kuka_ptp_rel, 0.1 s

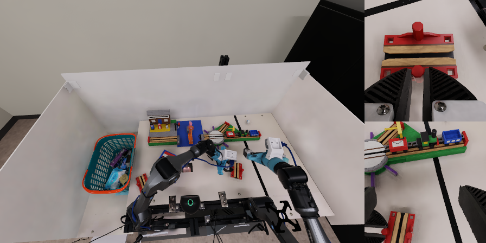R joints 1 38 -46 -10 58 14, 215 -315 227, 70 -12 -70, -17 -99 0, 89. L joints -54 126 -96 -51 51 87, 200 -217 66, -26 -66 -71, -93 36 0, 12. Camera -68 77 866, 62 -3 -79, -7 -100 -1

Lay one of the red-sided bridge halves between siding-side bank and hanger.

R: GRIP(90.1)
L: PTP_REL {A1 -0.01, A2 0.04, A3 -0.11, A4 0.03, A5 0.04, A6 -0.06}
L: GRIP(0.0)
